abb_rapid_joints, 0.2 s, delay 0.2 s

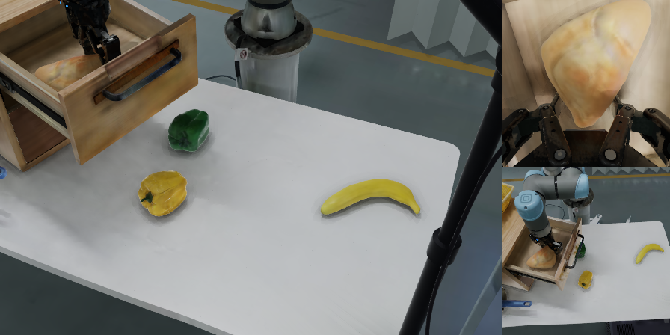R joints 121 -103 -90 -77 90 30, 561 184 230, 0 0 -100, 5 -100 0, 67. Camera 895 1075 929, -42 -54 -73, -79 61 0
MoveAbsJ [121.2,-102.9,-90.3,-76.9,90.1,29.6], vmax, fine, tool0;
g_MoveTo 66.5;

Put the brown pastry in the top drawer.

MoveAbsJ [121.2,-102.9,-90.2,-77.0,90.1,29.6], vmax, fine, tool0;
g_MoveTo 82.4;
